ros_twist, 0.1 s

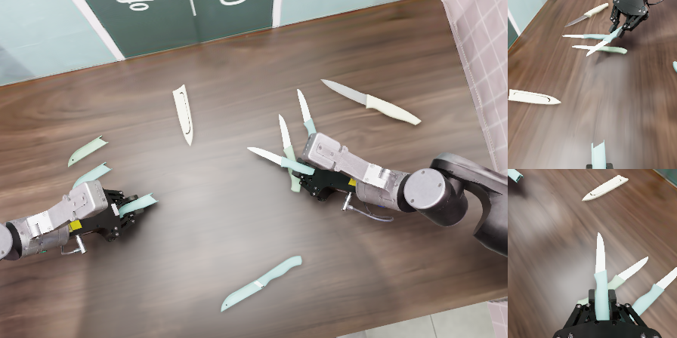R 380 -108 58, 43 57 -70, 81 -59 1, 17. L 385 196 53, 14 -69 -71, -98 -19 0, 17. Camera 260 9 951, 15 -4 -99, -23 -97 0

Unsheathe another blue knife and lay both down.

right_twist: {linear: {x: 0.006, y: -0.110, z: -0.007}, angular: {x: -0.03, y: 0.00, z: -1.05}}
right_gripper: {position: 0.000}
left_twist: {linear: {x: 0.045, y: 0.130, z: 0.000}, angular: {x: 0.00, y: -0.01, z: 0.25}}
left_gripper: {position: 0.000}
